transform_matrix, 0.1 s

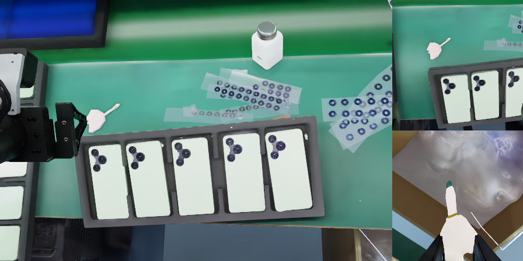R 76 -458 17, 4 -16 -99, -57 81 -15, 25. L 273 212 317, 46 -1 -89, -1 -100 1, 98. Camera 130 -74 770, 27 15 -95, 3 -99 -15
right matrix: -0.823 -0.567 0.036 0.076 -0.564 0.810 -0.160 -0.458 0.061 -0.152 -0.986 0.017; gripper: 0.025
left matrix: 0.888 -0.006 0.460 0.273 0.000 -1.000 -0.013 0.212 0.460 0.012 -0.888 0.317; gripper: 0.098

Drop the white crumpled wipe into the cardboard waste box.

right gripper: 0.000
left matrix: 0.888 -0.006 0.461 0.273 0.001 -1.000 -0.014 0.212 0.461 0.012 -0.888 0.317
